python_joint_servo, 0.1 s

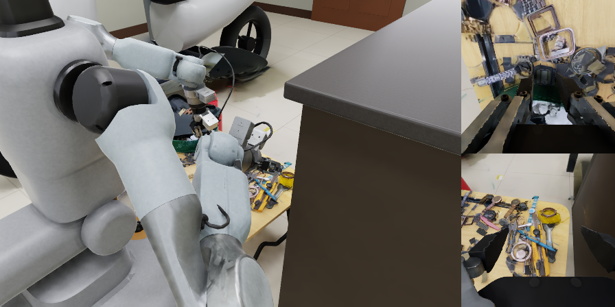R joints -80 38 17 137 62 -30 40, 423 -214 157, 81 12 -58, 13 -99 -2, 92. L joints -16 -55 67 -83 -7 35 58, 524 117 29, 10 -9 -99, -97 20 -12, 30. Camera -276 -670 752, 63 53 -56, 64 -77 0
right.servo_j([-1.401, 0.660, 0.303, 2.388, 1.074, -0.532, 0.703])
right.gripper.move(0.092)
left.servo_j([-0.285, -0.959, 1.168, -1.441, -0.130, 0.609, 1.014])
left.gripper.move(0.030)

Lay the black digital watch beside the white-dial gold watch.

left.servo_j([-0.319, -0.942, 1.162, -1.473, -0.135, 0.624, 1.045])
left.gripper.move(0.000)
